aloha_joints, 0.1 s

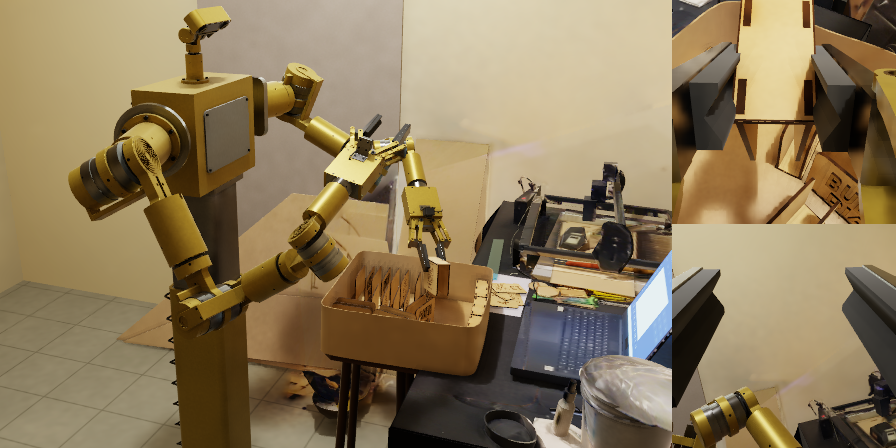R joints -62 71 114 -93 111 80 -43, 505 -148 548, 17 92 35, 97 -10 -21, 54. L joints 25 81 -28 -73 -51 47 -13, 591 -57 202, 38 -75 -54, -87 -49 8, 28. Camera 936 -1677 903, -32 88 -34, 94 34 0
[0.440, 1.407, -0.490, -1.272, -0.894, 0.826, -0.223, 0.31, -1.079, 1.240, 1.996, -1.617, 1.945, 1.398, -0.747, 0.60]

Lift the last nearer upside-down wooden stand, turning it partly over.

[0.587, 1.310, -0.575, -1.458, -0.828, 0.722, -0.262, 0.20, -1.079, 1.240, 1.993, -1.618, 1.941, 1.398, -0.749, 0.62]
